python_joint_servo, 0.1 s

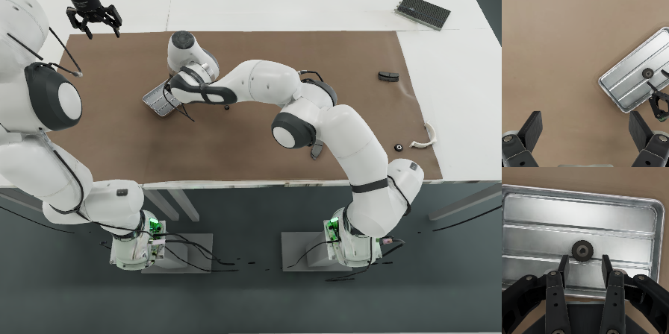R joints 47 55 6 -58 -8 136 3, 551 275 47, 25 30 -92, 78 -63 1, 43. L joints 2 1 -1 -98 1 98 -1, 563 463 292, -1 3 -100, 9 -100 -3, 87. Camera -238 -21 957, 42 -1 -91, -2 -100 0
right.servo_j([0.817, 0.960, 0.102, -1.016, -0.134, 2.380, 0.060])
right.gripper.move(0.043)
left.servo_j([0.041, 0.015, -0.021, -1.705, 0.020, 1.718, -0.012])
left.gripper.move(0.087)

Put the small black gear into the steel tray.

right.servo_j([0.801, 0.807, 0.132, -1.186, -0.122, 2.249, 0.026])
right.gripper.move(0.042)
